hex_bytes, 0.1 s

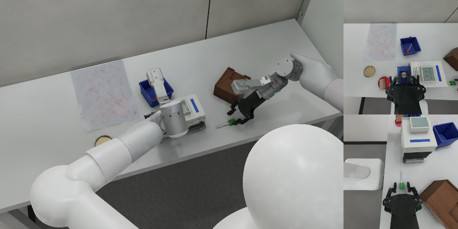R 222 1078 674, -61 76 -21, -33 -1 94, 38. L -51 997 636, -22 78 58, 93 0 36, 18. Camera 1119, 0 84 54, 100 0 0

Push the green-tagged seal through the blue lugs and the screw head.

80080080080080080076A7EC80081B800800800FFF
